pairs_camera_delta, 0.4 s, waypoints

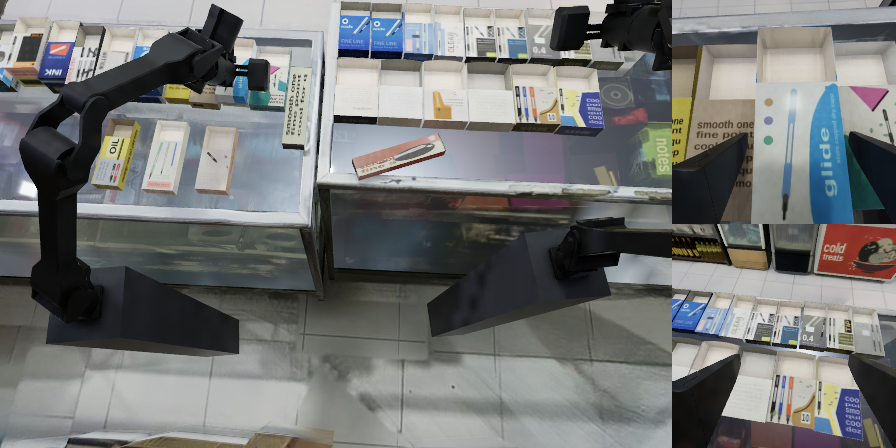R 424 -337 719, -6 -48 88, 100 -8 3, 86. L -224 -324 940, 6 -24 97, 100 9 -4, 80. Camera 833, -1 -32 -95

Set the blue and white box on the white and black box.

R: position x=+0 y=+0 z=+0 | L: position x=-16 y=+7 z=-78 rotation rx=+0.1 ry=-0.1 rz=-0.4 grip=-1
